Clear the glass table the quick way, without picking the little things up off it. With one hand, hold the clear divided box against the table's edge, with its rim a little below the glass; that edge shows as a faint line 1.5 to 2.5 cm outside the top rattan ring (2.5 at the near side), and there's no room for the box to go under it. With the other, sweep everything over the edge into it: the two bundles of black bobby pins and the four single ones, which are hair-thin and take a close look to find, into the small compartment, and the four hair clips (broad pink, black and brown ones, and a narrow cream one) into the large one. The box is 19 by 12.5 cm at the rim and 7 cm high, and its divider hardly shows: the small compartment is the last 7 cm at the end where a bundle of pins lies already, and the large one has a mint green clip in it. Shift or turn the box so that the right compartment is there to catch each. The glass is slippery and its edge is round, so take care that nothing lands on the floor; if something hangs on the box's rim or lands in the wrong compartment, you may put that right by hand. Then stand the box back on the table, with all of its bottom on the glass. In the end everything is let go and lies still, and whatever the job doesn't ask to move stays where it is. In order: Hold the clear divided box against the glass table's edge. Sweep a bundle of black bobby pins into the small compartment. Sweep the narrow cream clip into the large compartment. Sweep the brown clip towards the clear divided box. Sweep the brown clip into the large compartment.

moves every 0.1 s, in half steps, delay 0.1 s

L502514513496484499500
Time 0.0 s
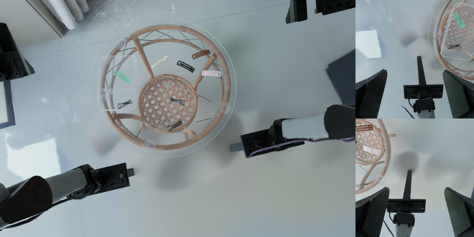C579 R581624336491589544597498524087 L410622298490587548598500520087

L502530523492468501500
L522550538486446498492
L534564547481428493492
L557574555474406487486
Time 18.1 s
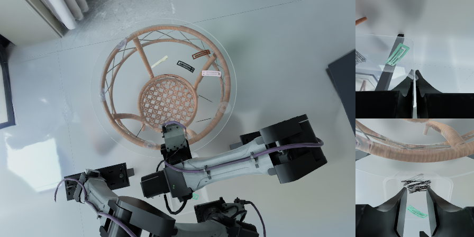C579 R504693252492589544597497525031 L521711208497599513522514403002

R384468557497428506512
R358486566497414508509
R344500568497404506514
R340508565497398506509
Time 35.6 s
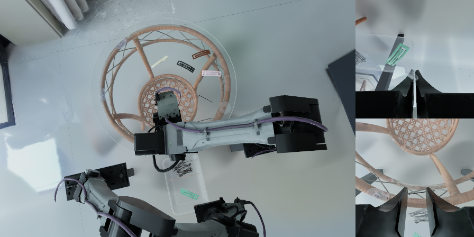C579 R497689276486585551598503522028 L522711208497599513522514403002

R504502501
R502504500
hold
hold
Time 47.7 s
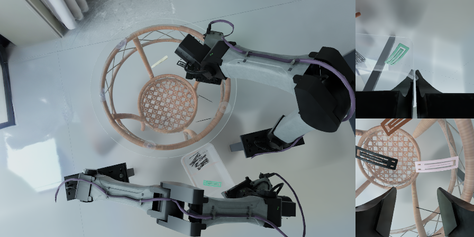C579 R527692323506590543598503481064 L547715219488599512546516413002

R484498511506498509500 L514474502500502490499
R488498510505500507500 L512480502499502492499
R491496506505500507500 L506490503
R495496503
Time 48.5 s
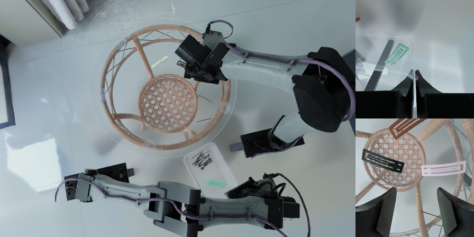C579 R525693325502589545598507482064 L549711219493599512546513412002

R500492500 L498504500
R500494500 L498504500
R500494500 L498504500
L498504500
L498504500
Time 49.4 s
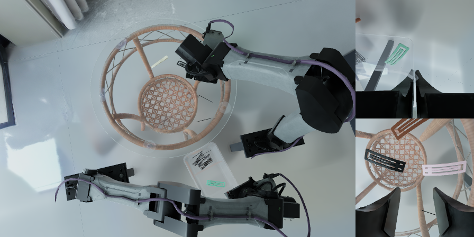C579 R525692325501589546598508482040 L549711219494599512546514412002

R551526452495502481500
R541518465497502483500
R529510475499502486500
R517502487500502490500
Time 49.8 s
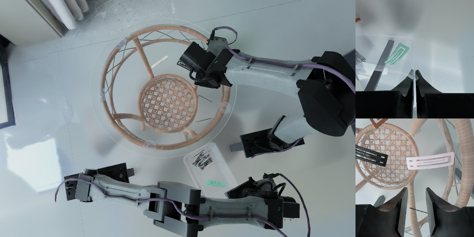C579 R530695320505590543598503482028 L549711219494599512546514412002

R514502488500502490500
R514502488500502490500
R514502488500502490500
R512502492499502492500
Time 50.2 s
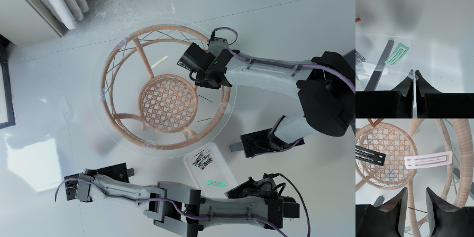C579 R530695320507590543598502481028 L549711219494599512546514412002

R509502495
R493508495504502501500
R477514492507502507500
R478534476505502507500
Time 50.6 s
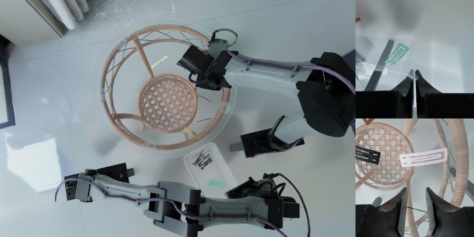C579 R531695318509589544598499481028 L549711219494599512546514412002

R486552467501504504500
R491538458500504500500
R493518450498502500500
R480516440495486503500
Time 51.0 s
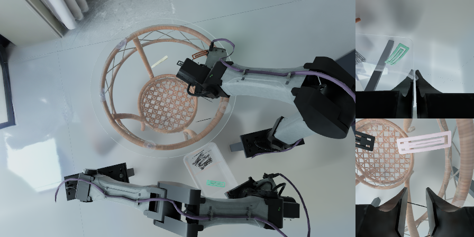C579 R530698313510588546598499480028 L549711219494599512546514412002

R469516436495474507500
R486516420491478503500
R500518411490486498500
R506518408490494498500
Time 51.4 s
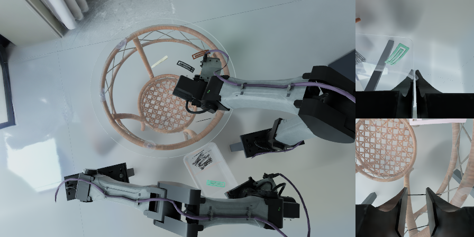C579 R527698304504587549600500491028 L549711219494599512546514412002

R514518409488502498500
R510518412489508496500
R501518415489510496500
R500520396481510495500
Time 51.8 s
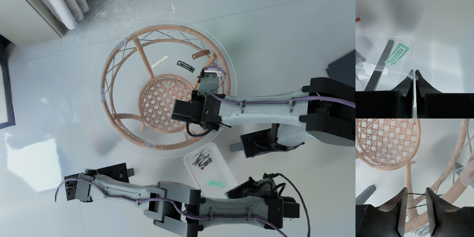C579 R525698292501587549600502494028 L549711219494599512546514412002

R501522382475508493500
R501522366467506494500
R506522355459502493500
R509522349455504492500
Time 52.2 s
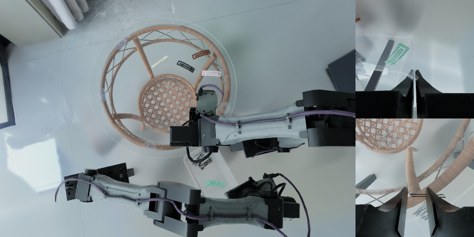C579 R523698276499589545600503496028 L549711219494599512546514412002

R509522345455504490500
R519520394470504488500
R528520444484504489500
R525514484492506488500
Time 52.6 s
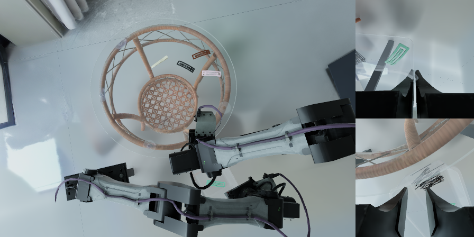C579 R522698257497595531600504499028 L549711219494599512546514412002

R523514496496504489500
R523514498496502489500
R521514498496502489500
R523514498496502489500
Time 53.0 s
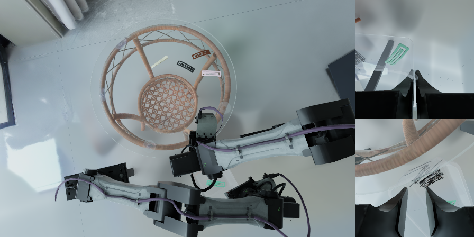C579 R523699256497595531600504497028 L549711219494599512546514412002

R521514498496502489500
R521512498496502489500
R515510497495500491500
R511508498497500493500
R506504499
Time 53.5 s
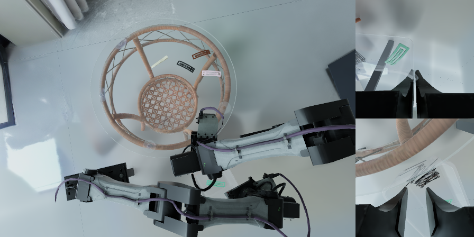C579 R525700255501596529600500497028 L549711219494599512546514412002

hold
hold
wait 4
R499478508
R499458516502498498500
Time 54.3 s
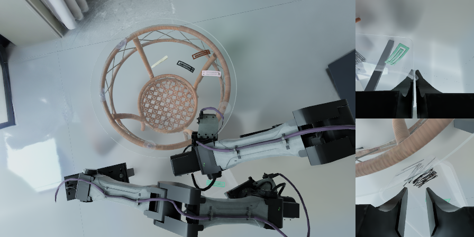C579 R526700255503596529600498497028 L549711219493599512546514412002

R498422520 L495506481501500506499
R490390521501494504500 L490514464500500512499
R477384541500496510500 L500502455502518502499
R478396565502498511500 L507478446503536492499
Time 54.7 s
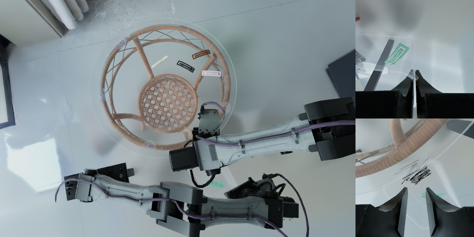C579 R526692259505596529600496496028 L549715218491599512545515412002

R472440613504506511509 L496464444502558488499
R460470645508512512509 L491462448500572486499
R458482669510516514512 L482452452499586486499
R448482680513516517506 L488438453496598479499
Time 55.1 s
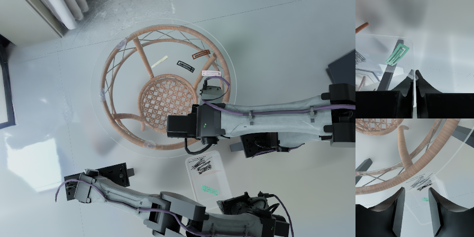C579 R526685276509596527599495484038 L542719210489598516520518404002

R445484685515514517510 L486434465494604477499
R444484689516516515507 L480438474494608477499
R448484692518516513511 L475446492490610478499
R451484694518518513507 L473454503487610479499
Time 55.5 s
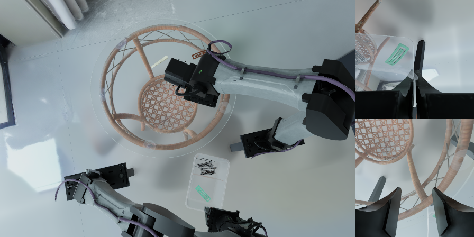C579 R524685303513596525595495468050 L529717205496599516472515405002

R463486684515518507510 L475458524485610479499
R475486676512520502506 L479460537483608479499
R478492657512516500507 L481462547483606479499
R484498635510512500500 L484464554483604479499
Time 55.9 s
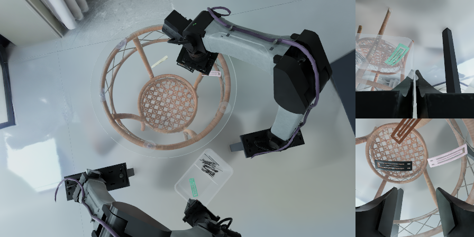C579 R520686332515596525589498454061 L514715213501599513428510431002

R484498591510506502500 L496466556486584477499
R479496559511504504500 L507468554488566478499
R482490531511500504500 L524470537488542478499
R481486525511498504500 L532472524488524478499
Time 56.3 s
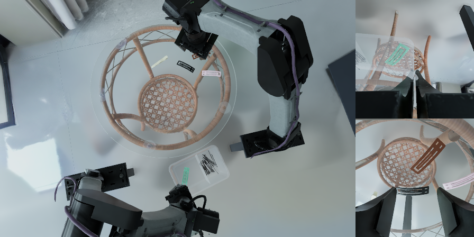C579 R519688344517595525586498449064 L504714225503600509408506461002

R482486523511498504500 L536472517492512478499
R482486523511498504500 L534472516493506481499
R482486523511498504500 L533472510495504481499
R482486523511498504500 L531474508497500481499
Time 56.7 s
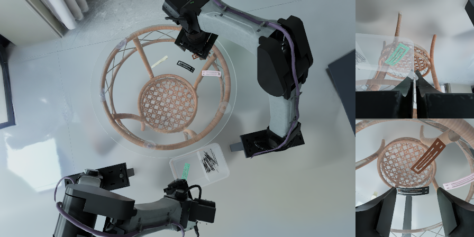C579 R519688344517595525586498449064 L504714229505600506406506467002

R484488522509498504500 L530474505497500483499
R487492518508498501500 L528474505499498484499
R490498512506500501500 L528472505499498484499
R493500507 L528474505499498484499
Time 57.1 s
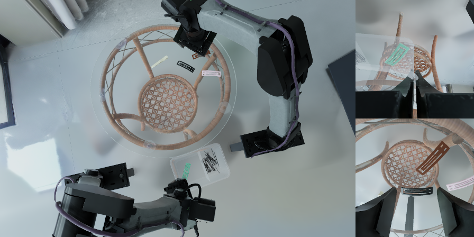C579 R518686346516595528586500449064 L504714229505600506406507468002

R495500505 L528476505499498486499
R495500503 L522484504500498488499
R495500503 L512492502501500494499
R496500501 L506496501
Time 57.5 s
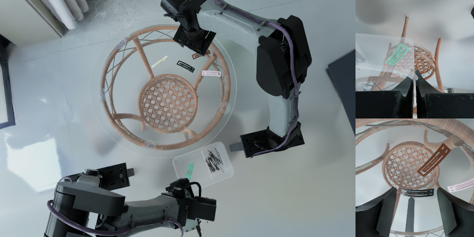C579 R518686347516594529586501449064 L507711230511599504407512467002

L504498501
L504498501
hold
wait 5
R497516491496496501467
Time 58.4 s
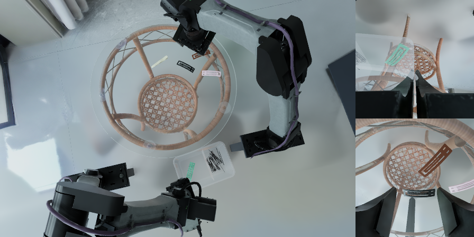C579 R517686347516594529586501449064 L508711230512599505407513467002

R495532483494492501467
R492550474490490500479
R494564464484486497500
R495552469484488497500
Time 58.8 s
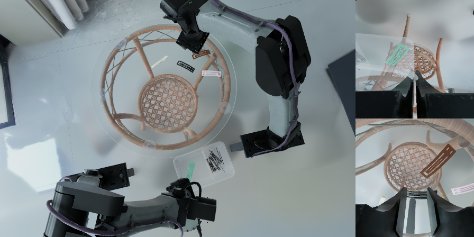C579 R516689347515594530587502450031 L508711230512599505407513467002

R498534475488490500500
R501516482492494501500
R503512482494496501500
R505510483492496501500
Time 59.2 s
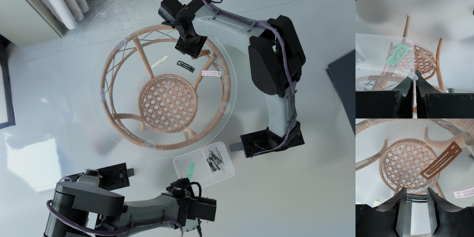C579 R515693346515595528588500452031 L508711230512599505407513467002

R505510483492496501500
R505506485494496501500
R504502491
R497508493500502502500
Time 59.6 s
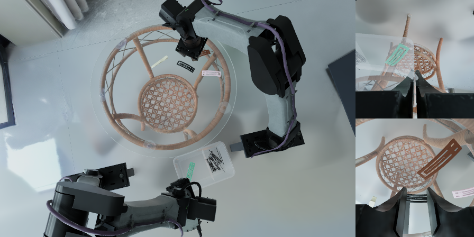C579 R516695344515596525589498454031 L508711230512599505407513467002

R490514498503506505500
R487520492506506503500
R485522483506504501500
R470500472505486505500
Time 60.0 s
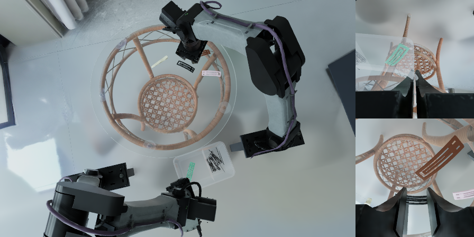C579 R516698342515596524589498454031 L508711230512599505407513467002

R458478462507468507500
R452478437505456507500
R448480418503450507500
R452482406503452507500
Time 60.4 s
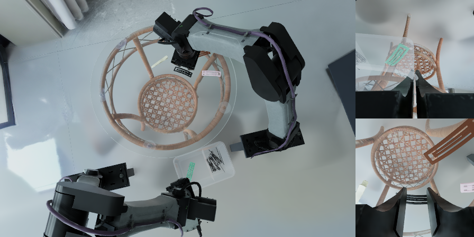C579 R510698334510596528595499468031 L508711230512599505407513467002

R458482403505456507500
R466482396505460507500
R473484392503462507500
R478486386503468507500
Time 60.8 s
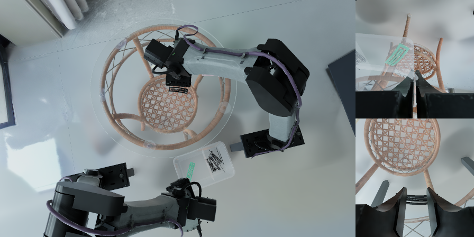C579 R504698314501596529600500496031 L508711230512599505407513467002

R485486381503472507500
R495486377505474507500
R504488373507476505500
R515488371507480505500
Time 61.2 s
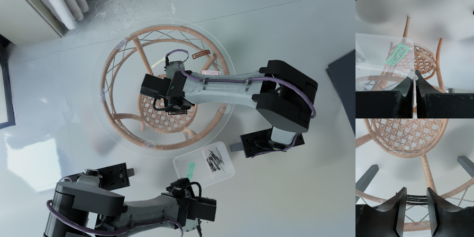C579 R504698295496596529599500514031 L508711230512599505407513467002

R519490369507482505500
R540492375504488501500
R558492380503494496500
R563492387
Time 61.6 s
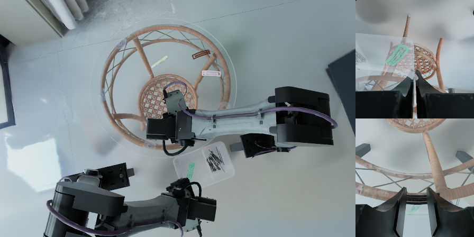C579 R507698271490595529595500531031 L508711230512599505407513467002

R564494390499508494500
R547502421497506493500
R529510452493504493500
R517508487495506493500
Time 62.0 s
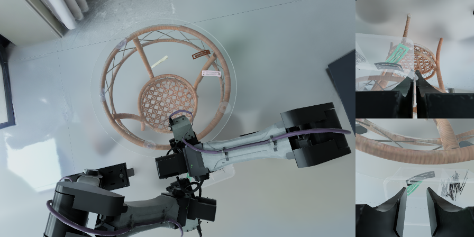C579 R513698253488596527593501537031 L508711230512599505407513467002

R512506502499508494500
R511506506501508494500
R511504506501508494500
R511504508501508494500
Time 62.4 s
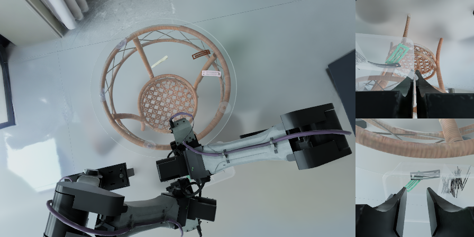C579 R513699251489596525593501537031 L508711230512599505407513467002

R511504508501508494500
R511504506501506494500
R511502506501504496500
R509500506
